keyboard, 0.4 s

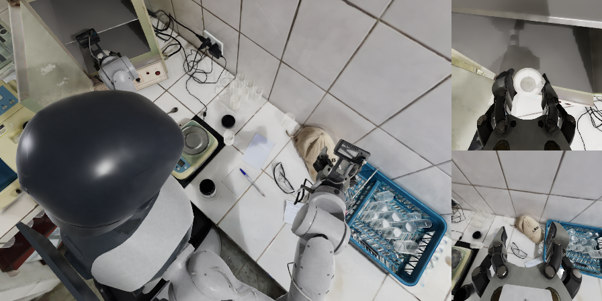R 317 637 205, 46 38 80, 87 0 -50, 83. L -473 770 654, -53 50 68, 79 1 61, 49. Camera 1016, 0 94 33, 100 0 0

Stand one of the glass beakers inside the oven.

R> x1 L> a33 f4 w29 k3 q2 l3 x44
